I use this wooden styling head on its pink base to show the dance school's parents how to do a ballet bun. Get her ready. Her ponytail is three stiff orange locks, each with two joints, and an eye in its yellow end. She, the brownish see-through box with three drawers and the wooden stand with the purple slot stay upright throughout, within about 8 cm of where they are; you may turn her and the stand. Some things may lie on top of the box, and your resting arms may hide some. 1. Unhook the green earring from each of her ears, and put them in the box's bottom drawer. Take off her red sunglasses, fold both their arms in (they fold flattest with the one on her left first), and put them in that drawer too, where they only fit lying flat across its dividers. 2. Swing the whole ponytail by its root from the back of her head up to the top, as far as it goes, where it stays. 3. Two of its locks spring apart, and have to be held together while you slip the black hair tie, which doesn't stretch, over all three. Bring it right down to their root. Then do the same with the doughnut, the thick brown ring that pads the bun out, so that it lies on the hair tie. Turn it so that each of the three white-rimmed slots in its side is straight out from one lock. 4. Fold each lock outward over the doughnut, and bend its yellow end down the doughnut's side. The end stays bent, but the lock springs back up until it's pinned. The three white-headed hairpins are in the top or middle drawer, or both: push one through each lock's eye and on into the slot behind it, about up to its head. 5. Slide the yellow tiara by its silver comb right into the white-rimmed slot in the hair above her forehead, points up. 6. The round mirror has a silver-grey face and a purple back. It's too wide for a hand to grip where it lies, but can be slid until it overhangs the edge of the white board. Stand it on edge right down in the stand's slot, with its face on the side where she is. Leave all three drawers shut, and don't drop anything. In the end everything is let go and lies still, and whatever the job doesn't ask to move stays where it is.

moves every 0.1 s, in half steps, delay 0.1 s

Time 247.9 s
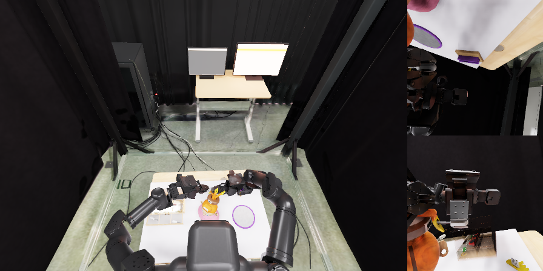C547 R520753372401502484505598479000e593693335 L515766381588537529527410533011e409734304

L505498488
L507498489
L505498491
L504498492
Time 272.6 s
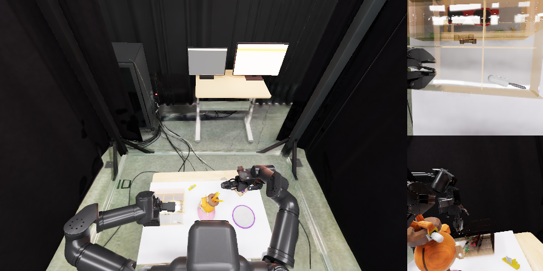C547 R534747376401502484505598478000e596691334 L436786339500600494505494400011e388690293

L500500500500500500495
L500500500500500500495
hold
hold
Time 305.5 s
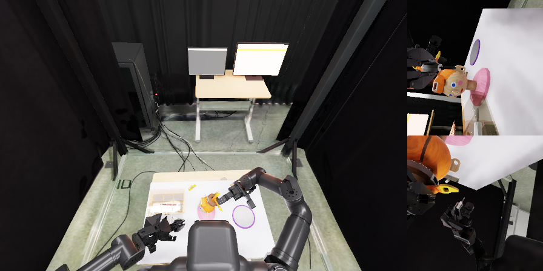C547 R529754353415520452493405471000e608690328 L483761326583540538451523584012e382706245

R497504500 L537496469464510476490e491484555
R497504497 L538494471462508474490e493486560
R497504497 L539490475460508474490e494488565
R497504497 L542486478456506472490e498492569
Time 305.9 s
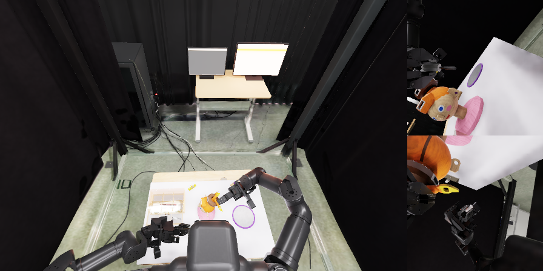C547 R529754353415520452493405471000e608690328 L491759319592531522463553577012e381703256

R497504497 L541484486456504472490e502496571
R497504497 L542484494456502472490e508498574
R497504497 L541486499454500473490e512500576
R497504497 L541490505454498473490e516504575
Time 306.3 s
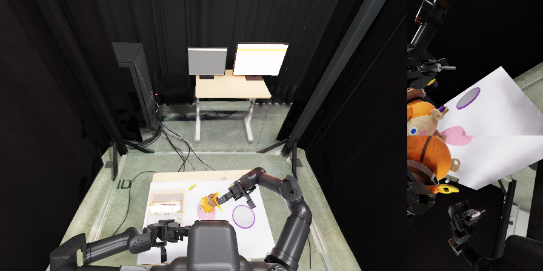C547 R529754353415520452493405471000e608690328 L500755317598517512480581555012e382702271

R497504497 L542494512453494475490e521510574
R497504497 L541498521452492477490e525514573
R497504497 L541504523454492479490e530518569
R497504497 L540510526458492481490e533522567
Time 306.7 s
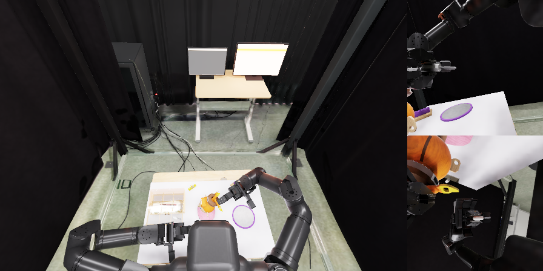C547 R529754353415520452493405471000e608690328 L509753319599502513495597523012e386704287

R497504497 L540516526457490484490e534524563
R497504497 L540520526460488487490e536524556
R497504497 L539524525463488490490e537526550
R497504497 L538528523465488490490e537526544
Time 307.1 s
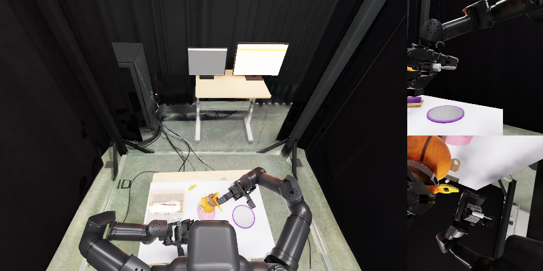C547 R529754353415520452493405471000e608690328 L517756325598496521506600492012e393708299

R497504497 L534530521467488491490e536526540
R497504497 L531530515469490495490e534524534
R497504497 L527528514476492497490e530522527
R497504497 L525526511480492498490e526520522
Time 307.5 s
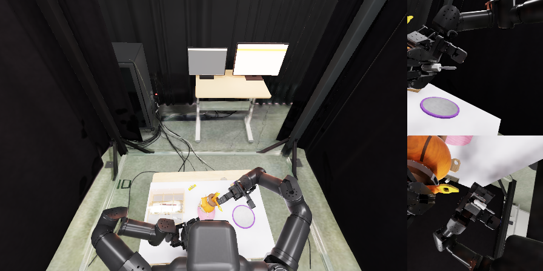C547 R529754353415520452493405471000e608690328 L524762328596497529512595470012e400713307

R497504497 L519522510483492499490e523516518
R497504497 L515514506487494497490e516512513
R497504497 L508510504493496498490e511508507
R497504497 L503506503e504504502
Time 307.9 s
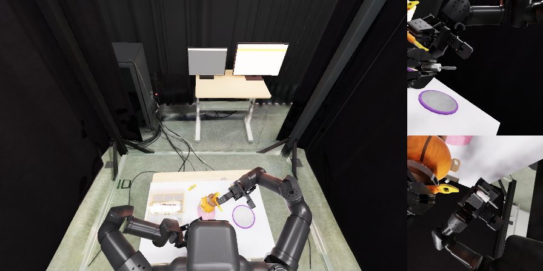C547 R529754353415520452493405471000e608690328 L528765330594498533515591461012e404716310

R497504497
R497504497
R497504497
R497504497
R497504497
R497504497
R497504497
R497504497
R497504497
R497504497
R497504497
R497504497
R497504497
R497504497 L502500499e500500500
R497504497 L508498501493498498490e502506499
R497504497 L517498501486496496490e506516498
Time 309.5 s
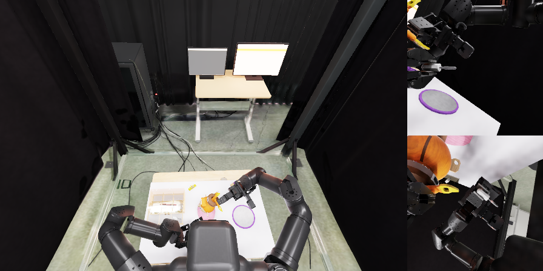C547 R529754353415520452493405471000e608690328 L528766330594499534516590460012e405717310

R497504497 L527498501481494493490e510526497
R497504497 L534498500473492489490e513536494
R497504497 L540498501466490487490e516544491
R497504497 L543496501460488487490e518550487
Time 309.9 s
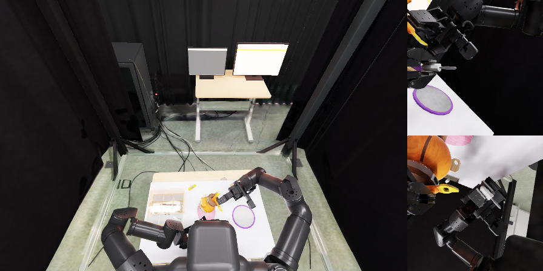C547 R529754353415520452493405471000e608690328 L533766331592500540524581446012e407723309

R497504497 L544494500453488485490e519554482
R497504497 L547492497448488481490e522560476
R497504497 L547492497445488478490e524564469
R497504497 L544490497441488476490e526566462
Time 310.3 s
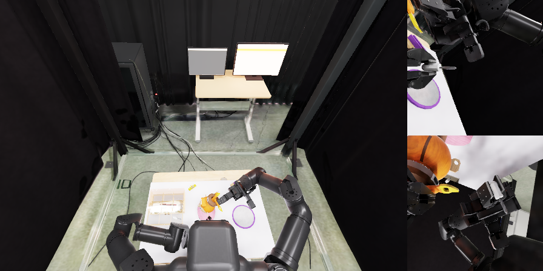C547 R529754353415520452493405471000e608690328 L542766331588505547537554425012e411734305

R497504497 L540490498437486475490e525566455
R497504497 L537486498434486472490e527566448
R497504497 L531484497433488470490e526564441
R497504497 L524482501433488467490e526558434
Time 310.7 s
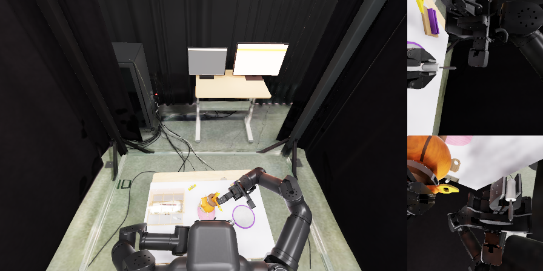C547 R529754353415520452493405471000e608690328 L549765330585512551549513414012e416745298

R497504497 L515482503433488467490e525554430
R497504497 L506482508435488466490e523548425
R497504497 L497482513438488463490e522542424
R497504497 L489484515441488464490e521534422
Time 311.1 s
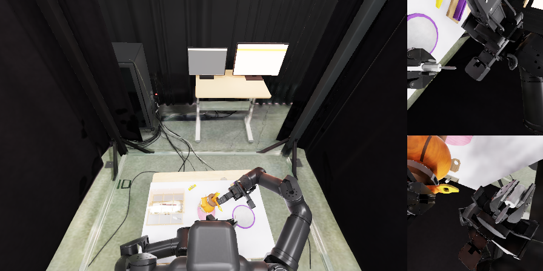C547 R529754353415520452493405471000e608690328 L553762331585517550552455428012e422757282

R497504497 L480486517443486464490e519528424
R497504497 L474488519448486466490e518522425
R497504497 L470492520452486467490e516516429
R497504497 L467494520459488469490e513512434
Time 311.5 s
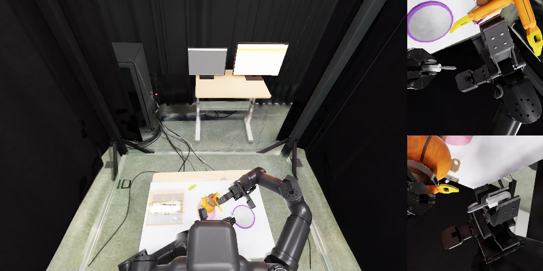C547 R529754353415520452493405471000e608690328 L549759333585516551541419458012e425763267

R497504497 L464498517466488471490e512506440
R497504497 L466500516471488478490e509504448
R497504497 L471502512477490482490e508502460
R497504497 L478498511484492487490e507500471
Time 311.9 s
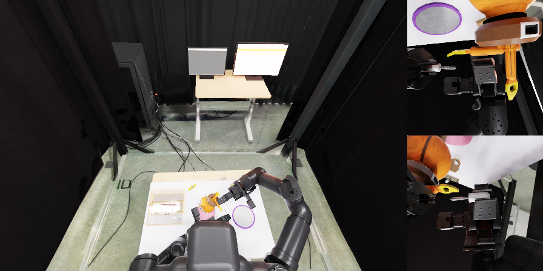C547 R529754353415520452493405471000e608690328 L543759337583514554527405483012e427764256

R497504497 L487500506491496492490e503500482
R497504497 L494498502e502500493
R497504497
R497504497
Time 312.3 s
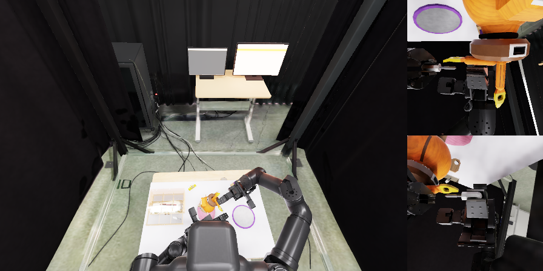C547 R529754353415520452493405471000e608690328 L540760338582513555523403489012e428764253

R497504497
R497504497 L503498497
R497504497
R497504497
R497504497
R497504497
R497504497
R497504497
R497504497
R497504497
R497504497
R497504497 L496506501
R497504497 L493514504
R497504497 L488522505
R497504497 L490516506
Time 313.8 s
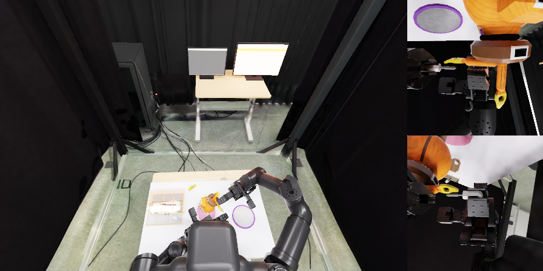C547 R529754353415520452493405471000e608690328 L540761338583512555522403489012e428764253

R497504497 L491514505
R497504497 L490514506
R497504497 L488516505
R497504497 L491510505
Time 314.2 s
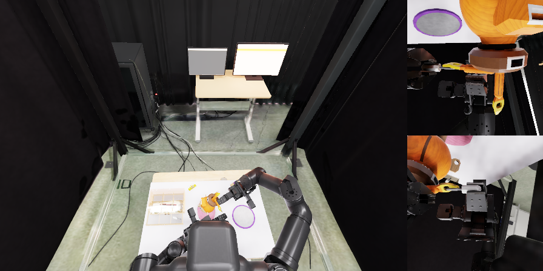C547 R529754353415520452493405471000e608690328 L539763338583512555522403489012e427763252

R497504497 L491510505
R497504497 L491510505
R497504497 L490512506
R497504497 L491510505
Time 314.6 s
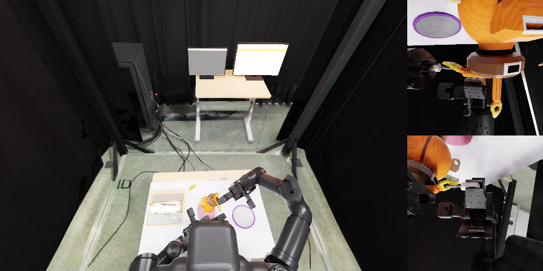C547 R529754353415520452493405471000e608690328 L538764339583512555522403489012e426763252

R497504497 L491510505
R497504497 L494508505
R497504497 L492508506
R497504497 L492508506
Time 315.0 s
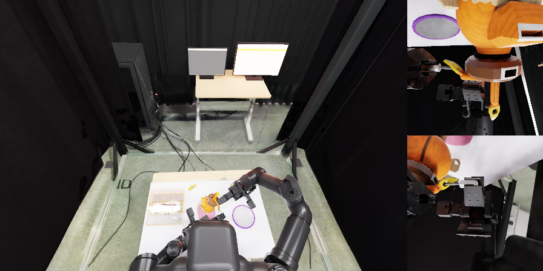C547 R529754353415520452493405471000e608690328 L537765339583512555522403489012e425763252

R497504497 L492508506
R497504497 L491508505
R497504497 L491508505
R497504497 L494506505
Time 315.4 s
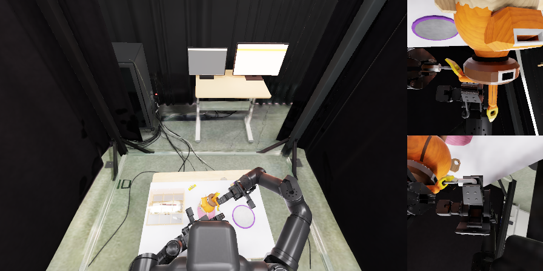C547 R529754353415520452493405471000e608690328 L536766340583512555522403489012e425763253

R497504497 L494506505
R497504497 L494504508
R497504497 L494504508
R497504497 L494502508
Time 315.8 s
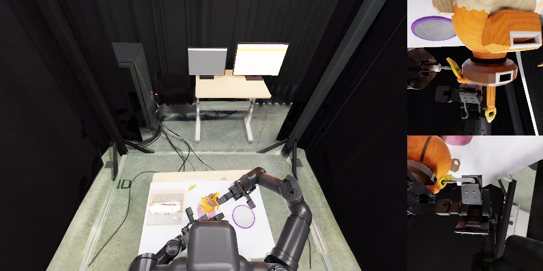C547 R529754353415520452493405471000e608690328 L536766340583512555522403489012e424762253

R497504497 L492502509
R497504497 L492502509
R497504497 L495502507
R497504497 L495504504
